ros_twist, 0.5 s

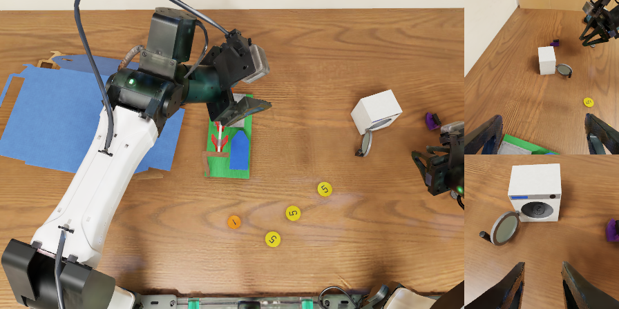R 314 -364 114, 69 30 -66, 33 -94 -7, 32. L 373 -8 295, 23 -84 -49, -97 -24 -4, 70. Camera 53 36 883, 32 0 -95, 0 -100 0

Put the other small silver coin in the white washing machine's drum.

right_twist: {linear: {x: -0.029, y: -0.050, z: -0.006}, angular: {x: -0.15, y: 0.43, z: 0.00}}
right_gripper: {position: 0.031}
left_twist: {linear: {x: 0.000, y: -0.144, z: -0.035}, angular: {x: 0.03, y: 0.00, z: 0.05}}
left_gripper: {position: 0.070}
